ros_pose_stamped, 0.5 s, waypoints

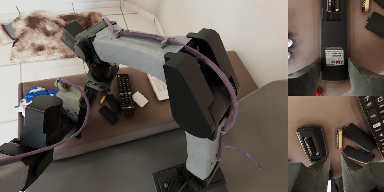R 331 -14 52, 16 -9 -98, -60 -80 -3, 19. L 266 80 19, 62 -37 -69, -52 -85 0, 45. Camera 55 1 586, 38 -26 -89, -29 -95 16
right_pose: {position: {x: 0.3313, y: -0.0137, z: 0.0519}, orientation: {x: 0.945, y: -0.314, z: 0.091, w: 0.016}}
right_gripper: {position: 0.0186}
left_pose: {position: {x: 0.2660, y: 0.0801, z: 0.0186}, orientation: {x: 0.886, y: -0.248, z: 0.377, w: 0.105}}
left_gripper: {position: 0.0455}

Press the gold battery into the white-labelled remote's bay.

right_pose: {position: {x: 0.3302, y: -0.0199, z: 0.0241}, orientation: {x: 0.945, y: -0.314, z: 0.082, w: 0.028}}
right_gripper: {position: 0.0194}
left_pose: {position: {x: 0.2640, y: 0.0808, z: 0.0167}, orientation: {x: 0.888, y: -0.248, z: 0.372, w: 0.108}}
left_gripper: {position: 0.0000}
